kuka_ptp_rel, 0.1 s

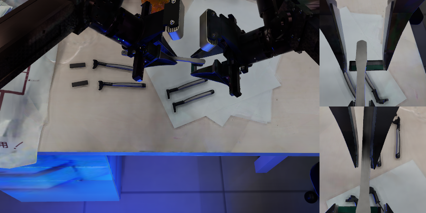R joints 10 103 82 -50 -48 -68, 362 -111 148, 6 76 -64, 100 -7 1, 37. L joints -30 120 108 -47 44 54, 373 -56 159, -6 -77 -63, -99 10 -3, 10. Camera -1 -1 697, 44 -5 -89, -1 -100 5

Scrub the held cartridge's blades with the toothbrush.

R: PTP_REL {A1 0.00, A2 -0.04, A3 -0.09, A4 -0.14, A5 -0.05, A6 0.08}
R: GRIP(0.0)
L: PTP_REL {A1 -0.15, A2 -0.69, A3 -1.21, A4 0.63, A5 0.08, A6 -0.13}
L: GRIP(0.0)
